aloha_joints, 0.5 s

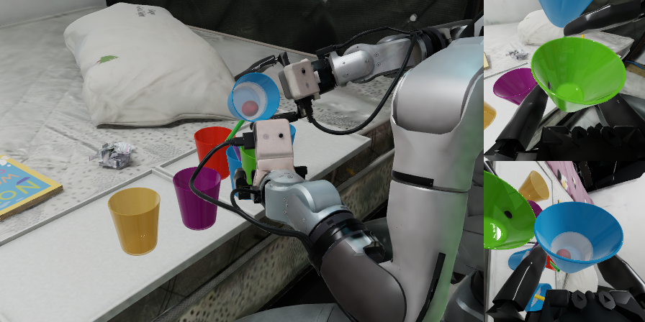R joints -60 -40 59 -23 -2 40 6, 346 27 203, 70 62 -36, 50 -6 86, 63. L joints -2 28 -7 -29 -12 31 -20, 286 62 115, 76 -57 -31, -60 -80 0, 63. Camera -181 583 513, 61 -63 -48, -71 -70 0
[-0.039, 0.488, -0.129, -0.509, -0.214, 0.541, -0.357, 0.81, -1.042, -0.706, 1.028, -0.398, -0.034, 0.701, 0.101, 0.81]

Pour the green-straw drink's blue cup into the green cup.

[-0.039, 0.488, -0.129, -0.509, -0.214, 0.541, -0.357, 0.60, -1.193, -0.744, 1.262, -0.407, -0.308, 0.727, 0.139, 0.60]
